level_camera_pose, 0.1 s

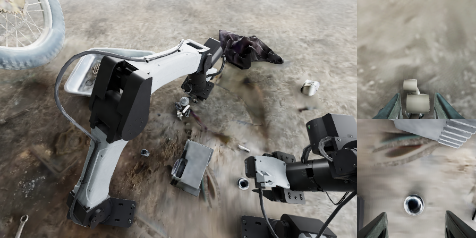R 176 452 51, -50 87 5, 8 -2 100, 54. L 49 544 376, 8 99 14, 85 1 -52, 33. Camera 562, -5 89 45, 100 5 0
R544613263450587505508498600054 L512636344508599514585501448033

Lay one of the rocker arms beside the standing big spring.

L512637344508599514584501446032
